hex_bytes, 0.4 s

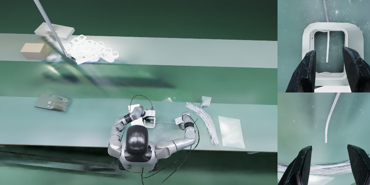R 417 1142 404, 37 93 3, -11 1 99, 43. L 105 1136 431, 55 83 -7, -10 -1 -99, 30. Camera 1191, 1 86 51, 100 -1 0

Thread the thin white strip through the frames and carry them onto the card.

7C57F089F8067E8803AC67997FF895800800800C23
